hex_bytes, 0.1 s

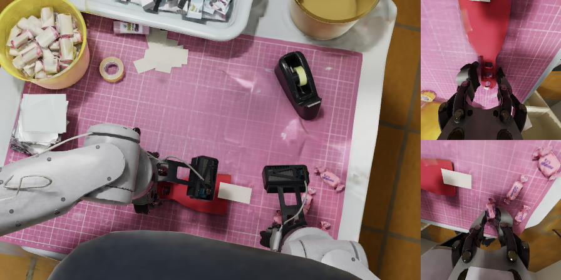R 121 1016 33, -11 96 25, 99 10 4, 17. L -92 1027 104, 19 98 -2, -12 0 -99, 36. Camera 1052, 0 98 18, 100 0 0

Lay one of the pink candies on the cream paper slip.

87F7718468BB8178CAE6D800800800800800800FFF
